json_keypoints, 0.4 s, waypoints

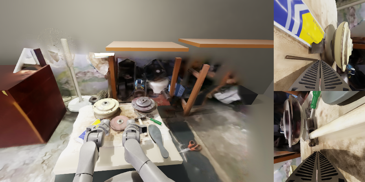R 667 52 16, 84 3 -54, -54 -2 -84, 0. L 663 234 19, 85 3 -53, 53 2 85, 0. Base. Camera 37 26 665, 87 -1 -50, 0 -100 1
{"right": {"points": [565.8, 48.6, 80.1, 672.3, 52.5, 24.1, 661.6, 52.0, 7.2]}, "left": {"points": [561.3, 229.8, 83.2, 668.1, 234.1, 27.9, 657.5, 233.7, 10.9]}, "base": [0.0, 0.0, 0.000]}

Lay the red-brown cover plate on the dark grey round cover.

{"right": {"points": [567.6, 58.6, 83.0, 674.6, 62.6, 27.9, 664.1, 62.2, 10.9]}, "left": {"points": [561.4, 221.0, 83.0, 668.8, 225.1, 28.8, 658.4, 224.8, 11.7]}}
